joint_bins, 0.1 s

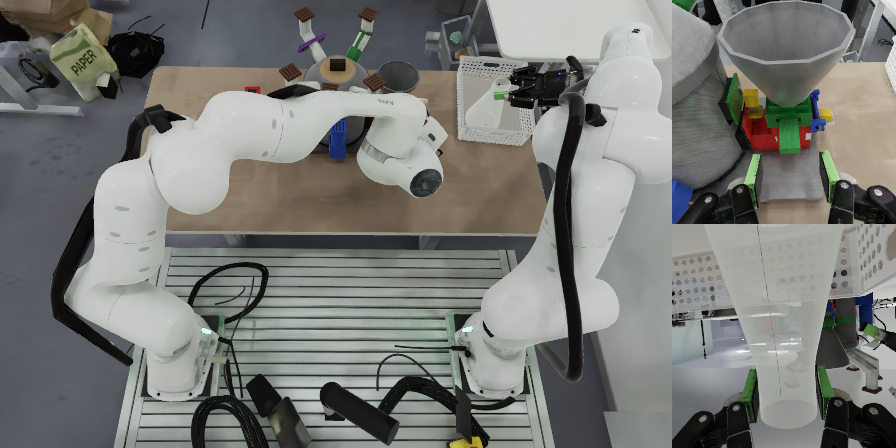R joints 7 30 -38 -102 80 81 50, 631 -445 150, 23 91 -35, -97 25 1, 46. L joints -25 35 -44 -97 96 113 -113, 522 -159 126, 86 3 -50, 4 -100 0, 50. Camera -192 25 1009, 43 -2 -91, 0 -100 2

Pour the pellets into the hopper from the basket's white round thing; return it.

128 128 128 128 128 128 128 248 128 130 129 130 129 129 128 155
